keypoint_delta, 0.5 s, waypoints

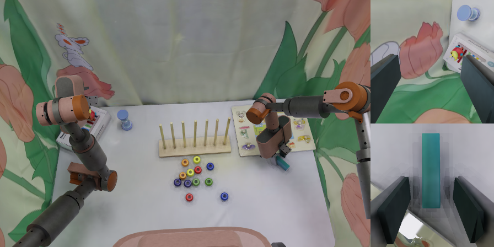R 322 1139 454, 28 91 -31, -74 0 -67, 38. L -320 817 523, -3 78 63, 3 63 -78, 52. Camera 1171, -2 88 47, 100 2 0

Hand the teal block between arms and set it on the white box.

R502507499494501495505501505 L500500500500503497500497504
